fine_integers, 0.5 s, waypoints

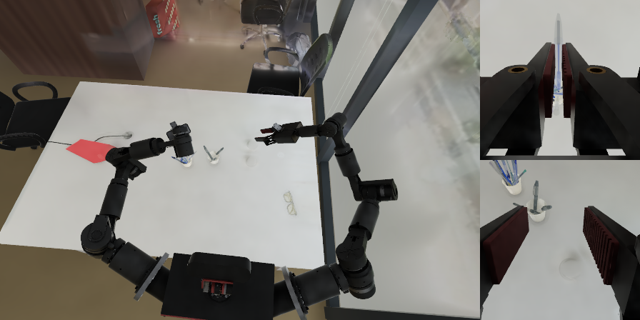R 609 -88 362, 31 68 -67, 91 -43 -1, 47. L 595 323 322, 49 30 -82, 59 -81 5, 6. Camera -91 -42 1367, 48 3 -88, 10 -99 2
60931,-8842,36197,-21333,-13471,-9406,4721,59455,32314,32177,-27197,-9112,-8854,550

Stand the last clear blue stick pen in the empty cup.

61128,-8951,36367,-21363,-13468,-9376,4914,59258,31654,18253,-27134,-8885,-9050,30
